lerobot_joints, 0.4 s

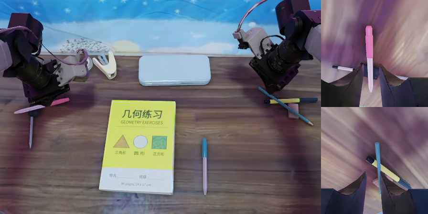R joints 6 122 101 -61 -6 -42, 418 -273 66, 13 11 -99, 75 -66 2, 20. L joints 0 110 78 -53 9 67, 359 318 47, 9 -16 -98, -92 -39 -3, 24. Camera 38 -1 725, 42 2 -91, 6 -100 0
{"right_j1.pos": 5.8, "right_j2.pos": 122.4, "right_j3.pos": 100.9, "right_j4.pos": -60.5, "right_j5.pos": -5.9, "right_j6.pos": -42.3, "right_grip.pos": 23, "left_j1.pos": 0.4, "left_j2.pos": 109.6, "left_j3.pos": 78.4, "left_j4.pos": -53.2, "left_j5.pos": 9.2, "left_j6.pos": 67.0, "left_grip.pos": 27}

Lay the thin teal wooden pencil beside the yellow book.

{"right_j1.pos": 4.6, "right_j2.pos": 124.8, "right_j3.pos": 103.6, "right_j4.pos": -61.3, "right_j5.pos": -7.2, "right_j6.pos": -47.2, "right_grip.pos": 23, "left_j1.pos": 0.4, "left_j2.pos": 109.4, "left_j3.pos": 78.1, "left_j4.pos": -52.9, "left_j5.pos": 8.6, "left_j6.pos": 66.9, "left_grip.pos": 28}
